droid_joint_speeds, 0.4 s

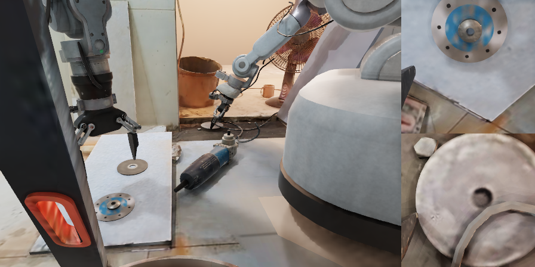R joints -43 49 -32 64 67 -21 11, 443 -315 14, 40 6 -92, 14 -99 -1, 101. L joints -17 -35 108 -86 -109 34 -11, 332 368 137, -6 -3 -100, -29 -96 4, 101. Camera -50 672 379, 47 -81 -34, -87 -50 0

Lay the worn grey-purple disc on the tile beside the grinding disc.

[0.15, 0.15, -0.05, 0.03, -0.06, -0.18, 0.09, 0.07, 0.00, 0.00, 0.00, 0.00, 0.00, 0.00, 0.00, 0.00]
